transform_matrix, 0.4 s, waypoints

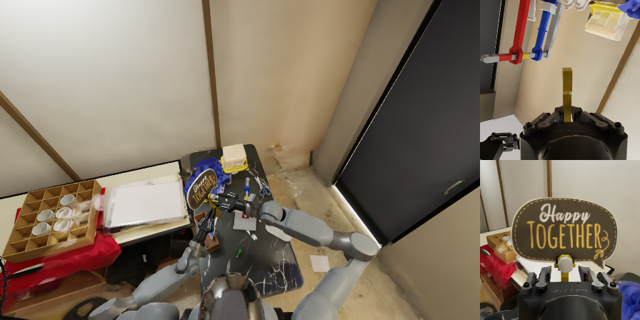R 510 95 485, 44 85 -30, 89 -46 0, 46. L 518 114 365, 89 -38 24, 44 85 -30, 14. Camera -47 -12 1398, 66 -1 -75, -1 -100 1
right matrix: 0.133 0.886 0.444 0.510 0.264 -0.463 0.846 0.095 0.955 0.005 -0.296 0.485; gripper: 0.046
left matrix: 0.093 0.441 0.893 0.518 -0.373 0.847 -0.379 0.114 -0.923 -0.298 0.243 0.365; gripper: 0.014

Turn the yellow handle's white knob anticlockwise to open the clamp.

right matrix: 0.131 0.886 0.446 0.516 0.265 -0.464 0.845 0.104 0.955 0.008 -0.296 0.482; gripper: 0.042
left matrix: 0.092 0.442 0.893 0.518 -0.372 0.847 -0.380 0.114 -0.924 -0.297 0.242 0.365; gripper: 0.000
